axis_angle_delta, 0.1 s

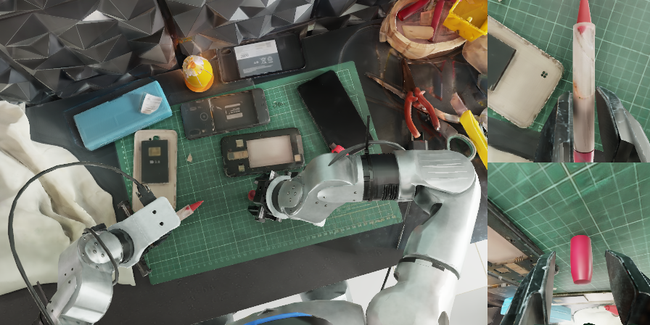R 218 -36 20, 22 35 -91, -85 52 -1, 37. L 208 124 40, 15 -47 -87, -95 -30 0, 15. Camera 145 5 822, 16 -5 -99, -27 -96 0

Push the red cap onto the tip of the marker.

right position: 0.1 0.2 -0.1; rotation: -0.03 -0.18 0.98 0.4; gripper: 0.0
left position: 0.0 0.0 0.0; rotation: 0.13 -0.95 -0.27 0.1; gripper: 0.0
